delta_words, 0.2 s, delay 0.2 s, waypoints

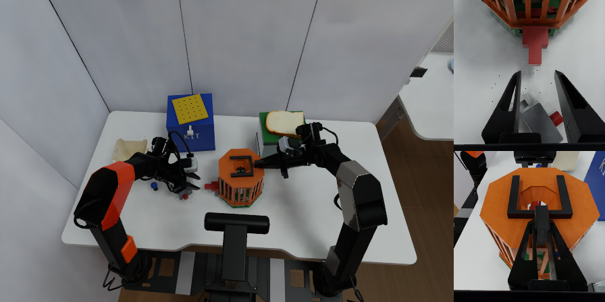R 108 747 440, -96 27 -5, -5 0 100, 12. L -101 861 428, 72 70 3, 5 -1 -100, 35. Camera 933, 0 84 55, 100 0 0

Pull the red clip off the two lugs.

R left 1 up 1 tipaway 0 close 12 L right 12 down 8 away 1 ccw 1 open 1
